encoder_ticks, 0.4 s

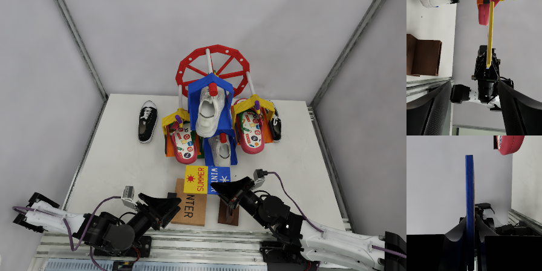R joints 65 46 17 29 19 90, 155 -18 241, 69 73 -1, 0 -1 -100, 6. L joints -104 12 18 -22 -66 -102, 94 110 223, 79 -61 -10, 6 -9 99, 61. Camera -127 33 931, 57 0 -82, 3 -100 3
2788,2573,2240,2375,2267,3075,6,864,2179,2251,1797,1300,889,61

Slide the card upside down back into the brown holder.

2786,2572,2241,2367,2262,3074,0,864,2179,2251,1797,1300,889,60
